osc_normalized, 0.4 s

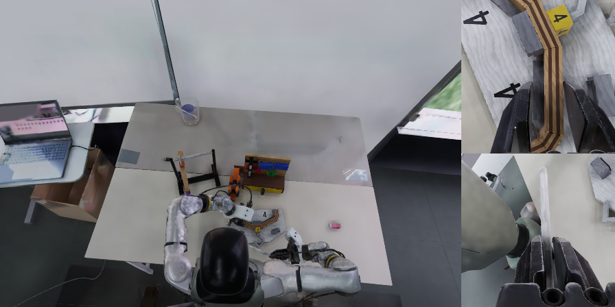R 99 -161 106, -4 89 -45, 70 -30 -64, 8. L 238 -62 30, -17 -54 -83, -95 31 0, 23. Camera -90 -17 1136, 51 2 -86, 4 -100 0

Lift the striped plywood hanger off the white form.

[0.000, 0.000, 0.000, 0.000, 0.000, 0.000, 1.00, 0.003, 0.002, 0.000, 0.000, 0.000, 0.000, 1.00]
